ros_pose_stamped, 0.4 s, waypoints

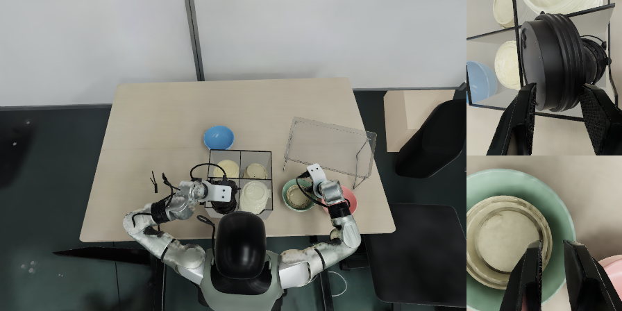R 324 -257 74, 39 16 -91, 40 -92 0, 17. L 251 86 193, 38 -41 -83, -90 6 -44, 34. Camera -122 11 1078, 50 3 -86, 5 -100 -1
right_pose: {position: {x: 0.3238, y: -0.2566, z: 0.0744}, orientation: {x: -0.956, y: -0.199, z: -0.211, w: 0.042}}
right_gripper: {position: 0.0174}
left_pose: {position: {x: 0.2512, y: 0.0860, z: 0.1927}, orientation: {x: -0.622, y: 0.727, z: -0.290, w: 0.012}}
left_gripper: {position: 0.0338}

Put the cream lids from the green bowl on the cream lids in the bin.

right_pose: {position: {x: 0.3245, y: -0.2574, z: 0.0592}, orientation: {x: -0.956, y: -0.198, z: -0.211, w: 0.041}}
right_gripper: {position: 0.0182}
left_pose: {position: {x: 0.2545, y: 0.0864, z: 0.1639}, orientation: {x: -0.624, y: 0.726, z: -0.290, w: 0.012}}
left_gripper: {position: 0.0000}
